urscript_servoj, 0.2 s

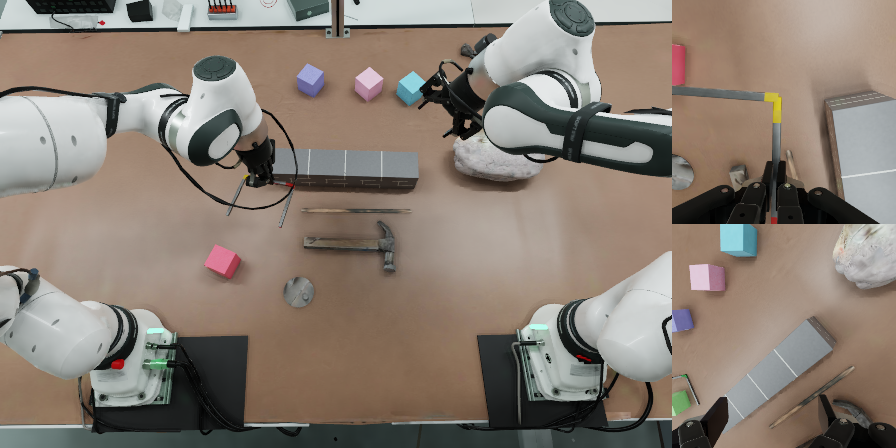R joints 43 -16 -8 -138 9 142 74, 423 -193 302, 19 30 -94, -67 -66 -34, 78. L joints -32 -2 -11 -137 -10 136 -110, 352 183 172, -6 -9 -99, 96 -27 -3, 7. Camera -87 20 1037, 35 0 -94, -1 -100 -1
servoj([0.7542, -0.2783, -0.1386, -2.4080, 0.1571, 2.4747, 1.2927]) # right
rq_move(32) # right
servoj([-0.5525, -0.0324, -0.1925, -2.3911, -0.1675, 2.3693, -1.9279]) # left
rq_move(235) # left

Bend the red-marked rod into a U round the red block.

servoj([0.7397, -0.3640, -0.1619, -2.4716, 0.1504, 2.4414, 1.2566]) # right
rq_move(1) # right
servoj([-0.5636, -0.2249, -0.2142, -2.6836, -0.0851, 2.4621, -1.8739]) # left
rq_move(255) # left
